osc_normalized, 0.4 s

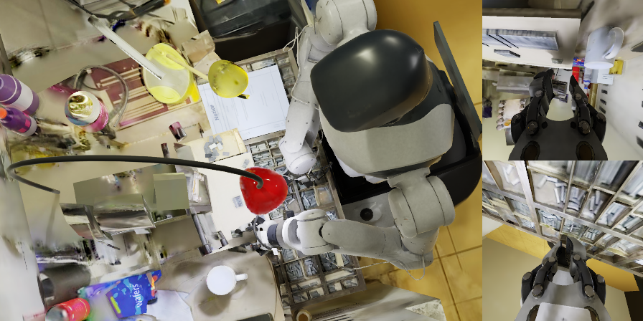R 152 59 -73, -11 26 -96, 15 -95 -28, 7. L 397 175 160, 68 -19 -71, 12 98 -15, 27. Camera 419 219 1805, -5 -15 -99, -95 32 0

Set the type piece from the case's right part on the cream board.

[-0.023, -0.006, -0.113, -0.089, 0.008, -0.033, 0.89, 0.001, 0.002, 0.002, 0.000, 0.000, 0.000, 0.57]
